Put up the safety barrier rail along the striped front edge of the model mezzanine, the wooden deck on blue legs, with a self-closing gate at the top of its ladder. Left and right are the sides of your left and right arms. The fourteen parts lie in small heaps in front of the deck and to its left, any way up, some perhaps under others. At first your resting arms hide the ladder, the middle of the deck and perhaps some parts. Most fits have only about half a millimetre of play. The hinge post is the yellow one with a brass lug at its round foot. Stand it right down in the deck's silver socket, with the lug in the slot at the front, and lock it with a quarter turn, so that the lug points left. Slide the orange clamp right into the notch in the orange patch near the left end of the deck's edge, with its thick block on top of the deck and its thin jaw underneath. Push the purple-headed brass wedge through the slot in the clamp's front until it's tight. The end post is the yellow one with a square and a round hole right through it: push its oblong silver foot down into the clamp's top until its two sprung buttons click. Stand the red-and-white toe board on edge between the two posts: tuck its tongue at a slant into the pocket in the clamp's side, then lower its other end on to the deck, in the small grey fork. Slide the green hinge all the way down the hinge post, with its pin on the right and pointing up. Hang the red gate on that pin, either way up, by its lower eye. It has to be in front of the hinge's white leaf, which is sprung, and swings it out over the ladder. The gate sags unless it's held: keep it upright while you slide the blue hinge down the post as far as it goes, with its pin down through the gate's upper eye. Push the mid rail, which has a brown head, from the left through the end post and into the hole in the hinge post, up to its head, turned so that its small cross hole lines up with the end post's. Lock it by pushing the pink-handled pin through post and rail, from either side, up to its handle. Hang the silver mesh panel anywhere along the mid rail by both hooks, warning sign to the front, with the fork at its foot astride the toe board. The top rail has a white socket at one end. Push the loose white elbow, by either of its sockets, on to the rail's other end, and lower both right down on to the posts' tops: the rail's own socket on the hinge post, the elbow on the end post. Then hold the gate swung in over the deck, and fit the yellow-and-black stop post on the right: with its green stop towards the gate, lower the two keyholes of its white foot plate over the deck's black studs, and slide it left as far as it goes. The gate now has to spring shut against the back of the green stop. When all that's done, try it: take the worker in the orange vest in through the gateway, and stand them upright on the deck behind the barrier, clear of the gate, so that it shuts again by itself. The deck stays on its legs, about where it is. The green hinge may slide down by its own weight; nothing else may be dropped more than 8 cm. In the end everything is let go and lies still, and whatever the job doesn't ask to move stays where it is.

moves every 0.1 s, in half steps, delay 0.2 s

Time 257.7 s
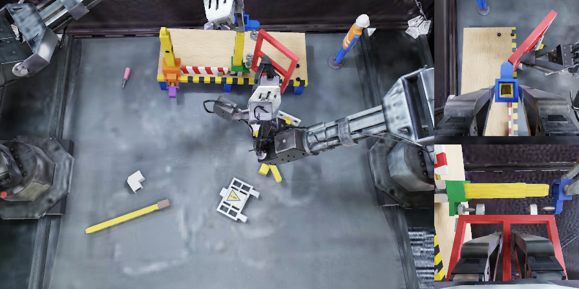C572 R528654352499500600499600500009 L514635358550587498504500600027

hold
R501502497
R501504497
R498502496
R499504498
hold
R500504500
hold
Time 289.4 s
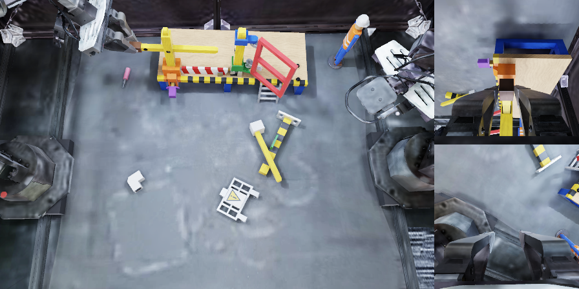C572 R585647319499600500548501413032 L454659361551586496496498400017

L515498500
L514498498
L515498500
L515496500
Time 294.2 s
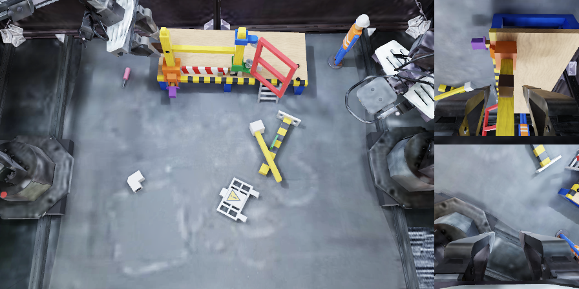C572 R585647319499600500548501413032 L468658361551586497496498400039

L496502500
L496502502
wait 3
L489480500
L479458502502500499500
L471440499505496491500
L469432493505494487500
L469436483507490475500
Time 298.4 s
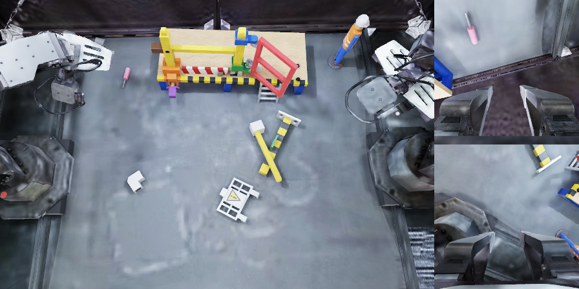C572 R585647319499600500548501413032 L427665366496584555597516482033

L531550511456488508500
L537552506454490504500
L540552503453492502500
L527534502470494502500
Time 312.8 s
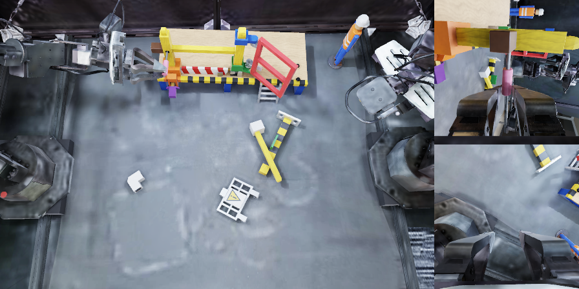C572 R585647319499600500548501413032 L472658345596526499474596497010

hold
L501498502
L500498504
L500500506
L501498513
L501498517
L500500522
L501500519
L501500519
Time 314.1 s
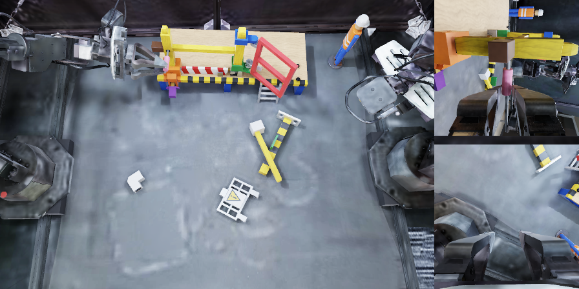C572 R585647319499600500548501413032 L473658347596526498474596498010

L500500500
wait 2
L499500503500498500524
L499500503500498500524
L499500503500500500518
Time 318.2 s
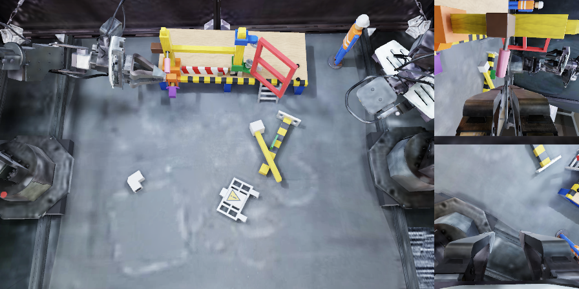C572 R585647319499600500548501413032 L472658341597526497474597499003

L501500528
L501502528
L501500528
L500502526
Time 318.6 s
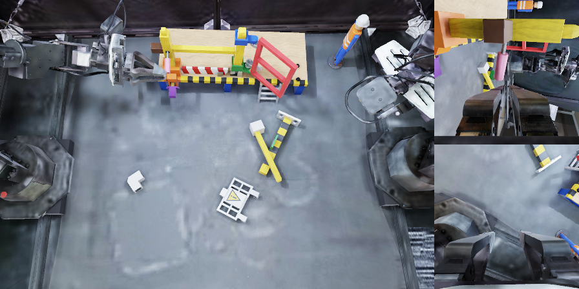C572 R585647319499600500548501413032 L473657342597526497474597499003

L500502526
L501502528
L499502529
L498502527
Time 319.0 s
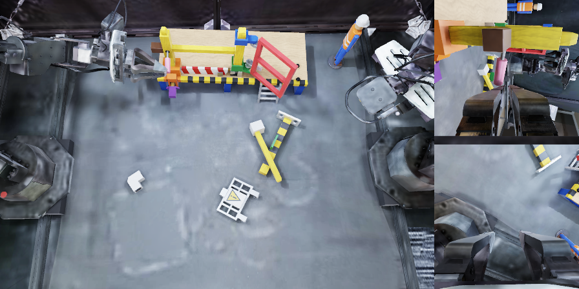C572 R585647319499600500548501413032 L473657344597526496474597500002

L496504528499494503500
L496504526499494503500
L496502526498494501500
L496502526500494500500
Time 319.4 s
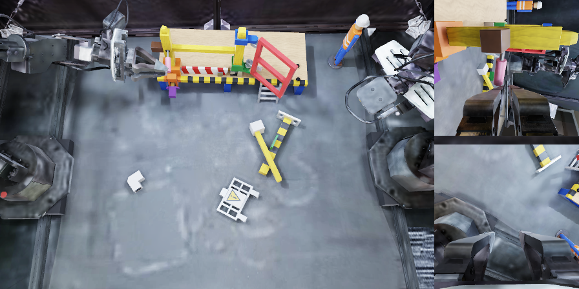C572 R585647319499600500548501413032 L473657344596526495474597500002

L496502526500494500500
L500500500500500500500
L500500500
hold
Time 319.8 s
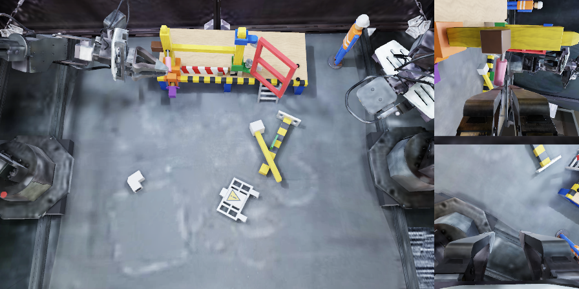C572 R585647319499600500548501413032 L474657345596526494474597499002

hold
L499498503
L498496505
L499498507
L498498512
L499498513
L499498518
L499498518
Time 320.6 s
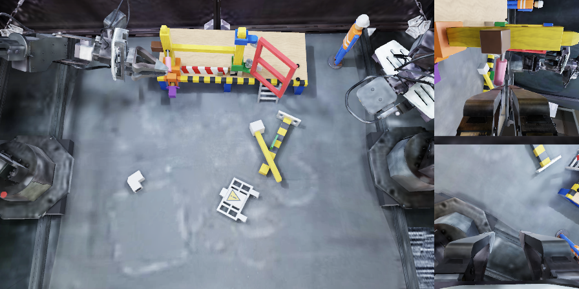C572 R585647319499600500548501413032 L474657345596526494474596500002

L498498522
L496498521
L496498521
L495500519
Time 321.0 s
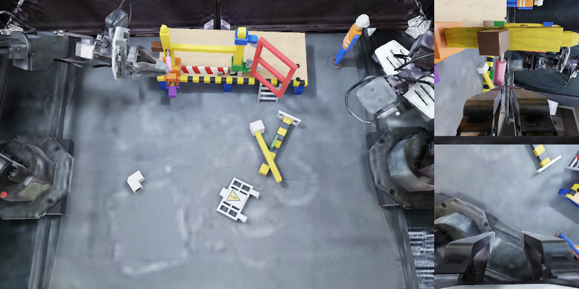C572 R585647319499600500548501413032 L474657345596526492474597500002

L495500519
L495498519500494500500
L495500519
L495500519500494500500
L495500519
L495500519500494500500
L494498522500494500500
L492498523500494500500
L489496526500494500500
L487496527500494500500
L490496524500494500500
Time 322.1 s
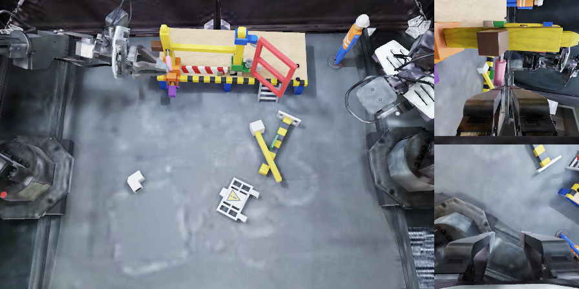C572 R585647319499600500548501413032 L474657345596526492474596500002

L494496522500494500500
L496498512
hold
L505500496
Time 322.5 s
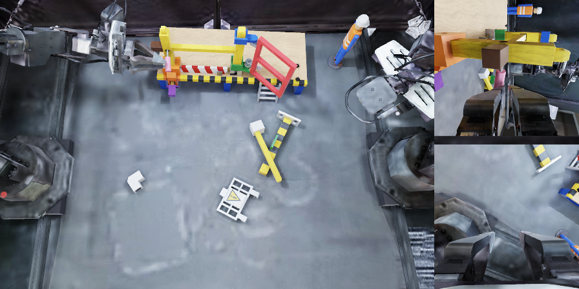C572 R585647319499600500548501413032 L472656349596526496473596500002

L505500496
L502500495
L502500495
L503500497
L503500497
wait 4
L500504496
L500506494
L500504494
L498506494
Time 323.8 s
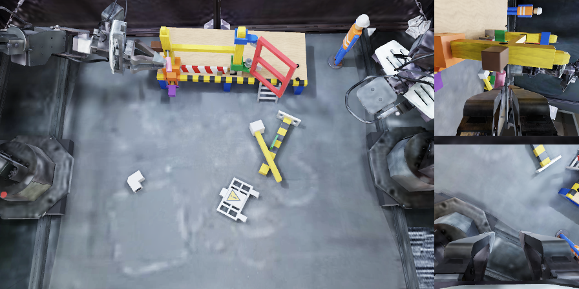C572 R585647319499600500548501413032 L473656349596526495474596499002

L498506494
L498504494
L498504494
L498504494
L496506495
L498504496
hold
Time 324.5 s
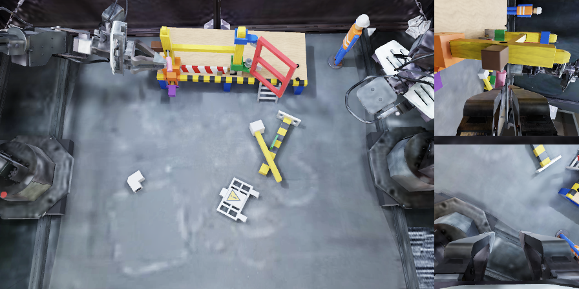C572 R585647319499600500548501413032 L473656349596526495474596499002

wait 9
L492498501
L484496502
L477492503499500498528
L476488504501498497528
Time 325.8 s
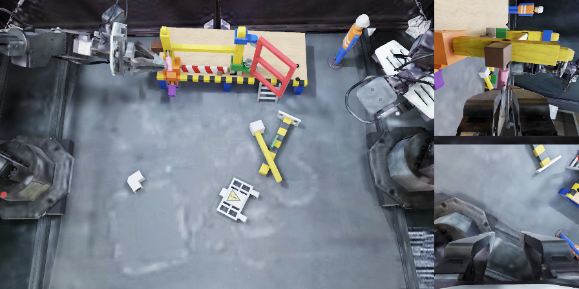C572 R585647319499600500548501413032 L472657348596527495473596499002

L478488505501498497517
L482486503
L480488504
L480488504
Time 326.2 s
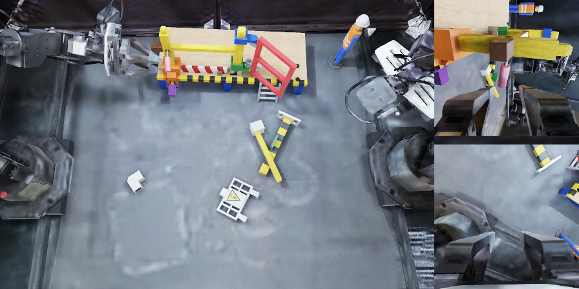C572 R585647319499600500548501413032 L469657348596527494473596499029

L484488504
L491490504
L495492504
L495492504
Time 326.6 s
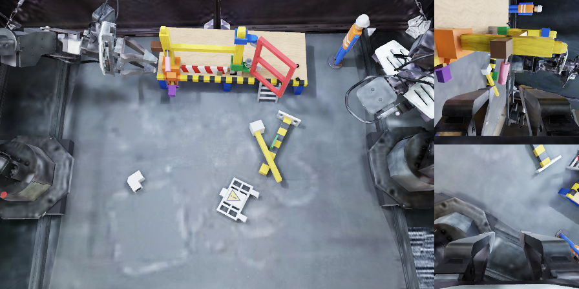C572 R585647319499600500548501413032 L467656348596526494473596500029

L495492504
L495492504
L497494503
L499496503
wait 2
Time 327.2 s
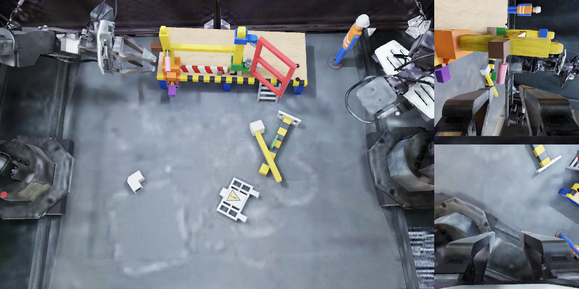C572 R585647319499600500548501413032 L467655348596526495474597500029

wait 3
L504504500508496499500
L508508499515492500500
L509510496517492499500
L512512493519492499500
L513514495519490499500
L513512495517492499500
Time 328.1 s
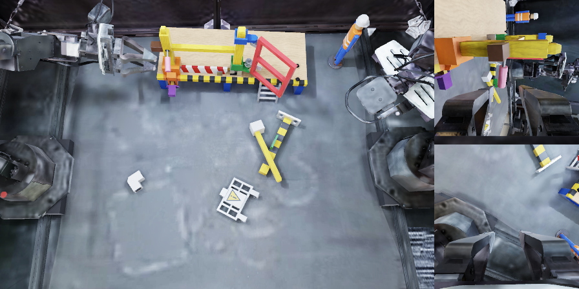C572 R585647319499600500548501413032 L467656349597525502475597506029

L515510494511494500500
L517510495509496501500
L518512492507498501500
L518512492
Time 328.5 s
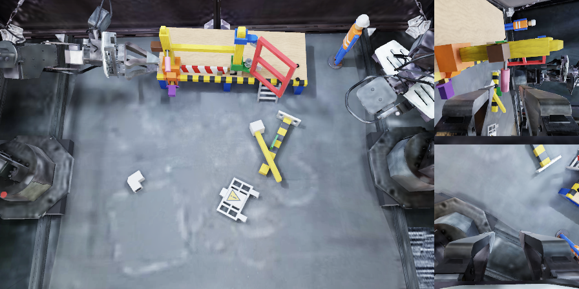C572 R585647319499600500548501413032 L469657349597524510475596514029

L519514494
L520516496
L516516496
L516510498
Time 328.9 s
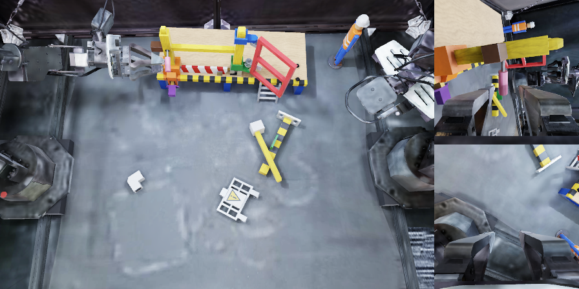C572 R585647319499600500548501413032 L471658349597523512475596516029

L519508499
L518508501
L515508500
L512506502
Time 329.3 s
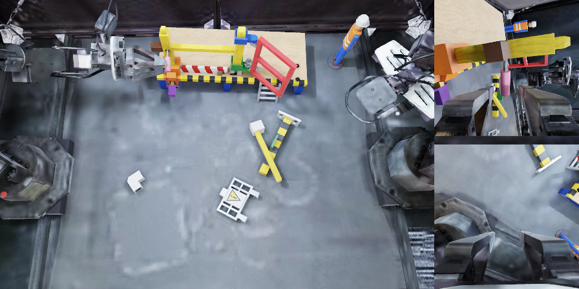C572 R585647319499600500548501413032 L473659349596523512475596515029

L512506502
L511506500
L511506500
L508504499
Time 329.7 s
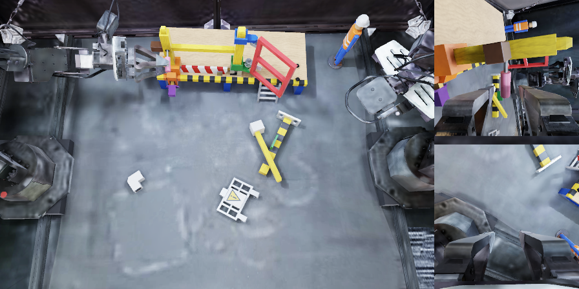C572 R585647319499600500548501413032 L473659349596523512475596515029

L504502500
hold
hold
hold
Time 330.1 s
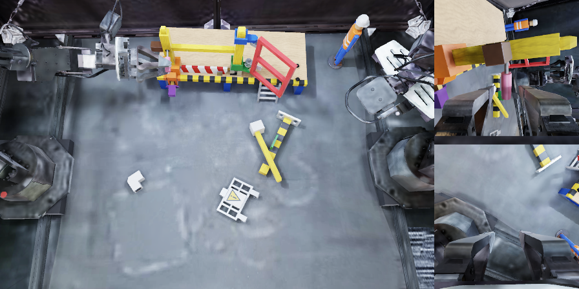C572 R585647319499600500548501413032 L475660349597524511475595516029

hold
L500500500500500500470
L500500500500500500470
L500500500500500500484
L500500500500500500492
L500500500500500500492
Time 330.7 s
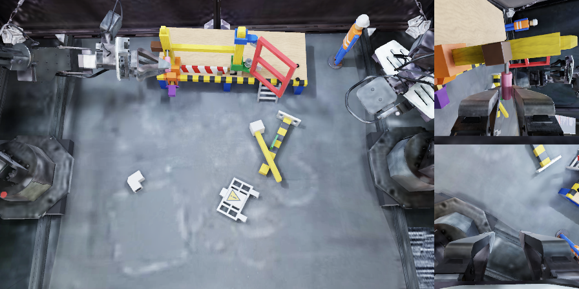C572 R585647319499600500548501413032 L475660349597524511475595516008

L500500500500500500492
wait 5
L498498501497502499492
L497498499494504500492
L496498500491504499492
L496496502489504500492
L494496502489504500492
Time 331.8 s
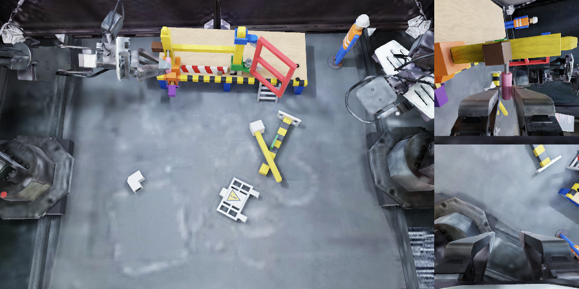C572 R585647319499600500548501413032 L475659348597524509475596515008

L494496502489506500492
L495496504491506499492
L495496504491504499492
L494496502490504502492
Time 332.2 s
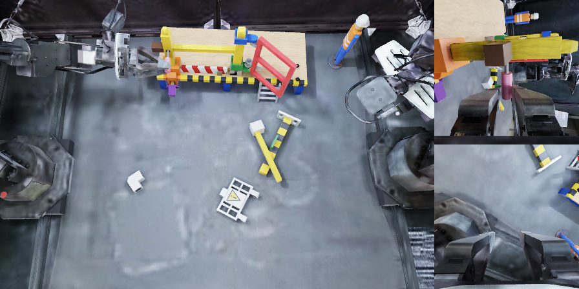C572 R585647319499600500548501413032 L475659348597525504475596510008

L495496504490504502492
L494496502489504500492
L494496502489504500492
L495498504494502500492
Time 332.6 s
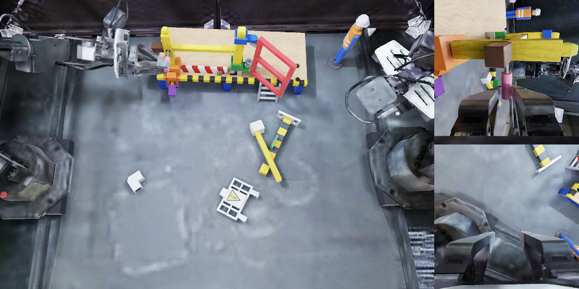C572 R585647319499600500548501413032 L474658348597525499475597505008

L497498503
L495500504
L497498503
L497498503
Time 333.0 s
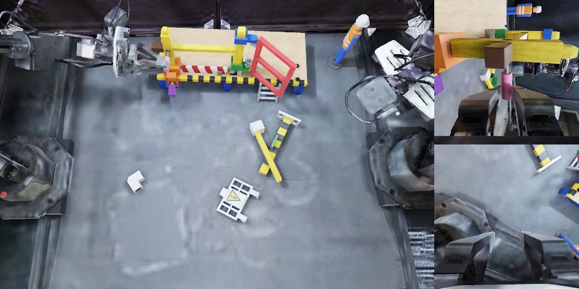C572 R585647319499600500548501413032 L474658348597526497475597503008

L497498503
L498498505
hold
hold
